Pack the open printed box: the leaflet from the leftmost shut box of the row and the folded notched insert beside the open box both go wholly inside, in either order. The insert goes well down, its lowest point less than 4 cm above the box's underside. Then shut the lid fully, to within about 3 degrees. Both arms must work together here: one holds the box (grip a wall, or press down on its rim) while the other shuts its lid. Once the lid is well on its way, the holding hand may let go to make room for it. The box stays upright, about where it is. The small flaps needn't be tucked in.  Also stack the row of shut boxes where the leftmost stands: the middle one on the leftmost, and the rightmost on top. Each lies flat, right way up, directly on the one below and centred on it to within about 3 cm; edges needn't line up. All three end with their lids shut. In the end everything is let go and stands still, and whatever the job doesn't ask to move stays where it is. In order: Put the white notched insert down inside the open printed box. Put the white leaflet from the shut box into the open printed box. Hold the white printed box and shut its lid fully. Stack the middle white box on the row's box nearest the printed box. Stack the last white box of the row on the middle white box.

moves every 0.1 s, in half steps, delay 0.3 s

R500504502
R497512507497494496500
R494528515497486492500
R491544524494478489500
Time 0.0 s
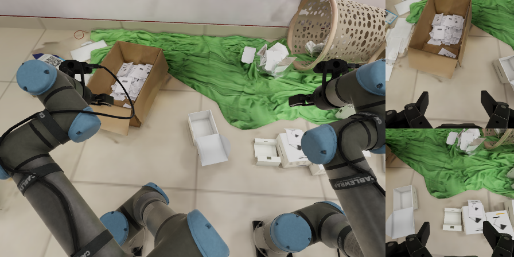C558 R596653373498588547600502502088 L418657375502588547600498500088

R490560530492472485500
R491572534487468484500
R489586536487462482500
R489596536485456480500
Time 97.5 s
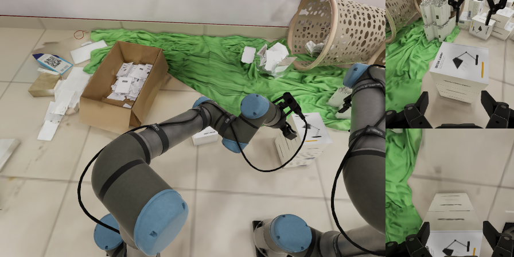C558 R654691378480598498508500400088 L598688374567571524534500406088

hold
hold
hold
hold
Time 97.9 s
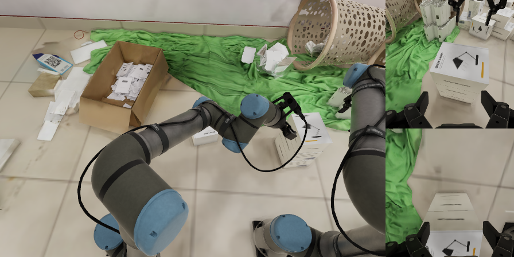C558 R654691378480598498508500400088 L598688374567571524534500406088

hold
hold
hold
hold
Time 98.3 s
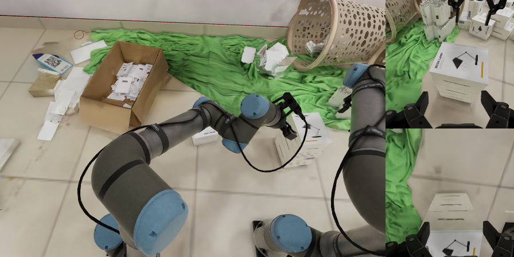C558 R654691378480598498509500400088 L598688374567570524534501406088

hold
hold
hold
hold
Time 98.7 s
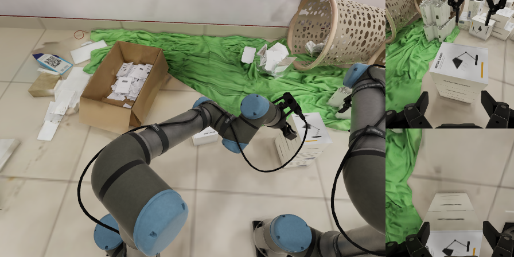C558 R654691378480598498509500400088 L598688374567570524534501406088

done
